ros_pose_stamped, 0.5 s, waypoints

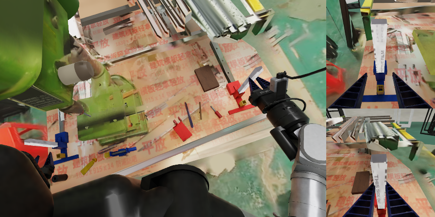R 273 -604 209, 95 -4 -31, -4 -100 -1, 22. L 278 306 143, 90 -5 -42, -6 -100 1, 53. Camera 74 -247 843, 31 1 -95, -31 -94 -11
right_pose: {position: {x: 0.2732, y: -0.6041, z: 0.2089}, orientation: {x: 0.808, y: -0.020, z: 0.589, w: 0.010}}
right_gripper: {position: 0.0220}
left_pose: {position: {x: 0.2778, y: 0.3059, z: 0.1430}, orientation: {x: 0.843, y: -0.022, z: 0.537, w: 0.018}}
left_gripper: {position: 0.0535}

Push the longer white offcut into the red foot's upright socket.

right_pose: {position: {x: 0.2729, y: -0.6030, z: 0.1935}, orientation: {x: 0.809, y: -0.019, z: 0.588, w: 0.010}}
right_gripper: {position: 0.0000}
left_pose: {position: {x: 0.2777, y: 0.3059, z: 0.1429}, orientation: {x: 0.843, y: -0.022, z: 0.537, w: 0.018}}
left_gripper: {position: 0.0541}
